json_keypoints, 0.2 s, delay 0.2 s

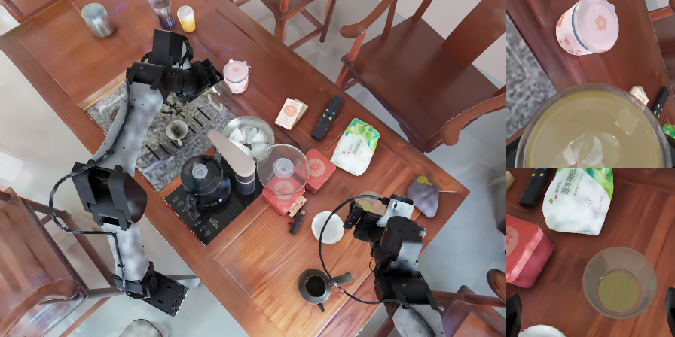R 417 -145 153, 74 22 -63, 17 -98 -14, 97. L 543 385 201, 61 -18 -77, 52 -65 56, 80. Camera 150 60 896, 30 14 -94, 43 -90 0
{"right": {"points": [327.9, -171.5, 228.9, 407.3, -88.1, 161.3, 427.1, -202.3, 145.1]}, "left": {"points": [469.6, 406.8, 294.1, 568.8, 352.8, 229.4, 516.8, 418.0, 173.4]}}

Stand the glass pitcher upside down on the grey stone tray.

{"right": {"points": [326.2, -176.8, 205.9, 399.6, -103.2, 121.9, 420.7, -218.9, 121.3]}, "left": {"points": [501.5, 493.3, 218.6, 592.6, 468.5, 132.9, 554.6, 543.7, 114.2]}}
